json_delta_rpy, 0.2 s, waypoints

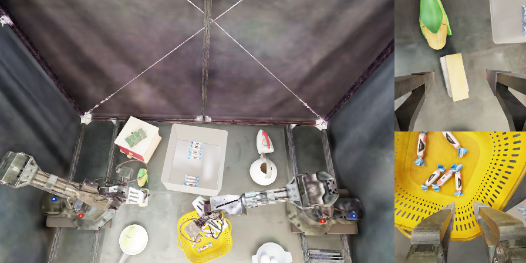R -58 -23 92, -8 10 -99, 71 71 1, 24. L 44 263 86, 36 -32 -87, -21 -94 26, 62. Camera -220 12 1243, 43 1 -90, 2 -100 0

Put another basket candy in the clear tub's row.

{"right": {"position": {"x": -3.3, "y": -3.2, "z": -33.5}, "rotation": {"roll": -0.8, "pitch": -0.3, "yaw": 0.5}, "grip": 0.39}}
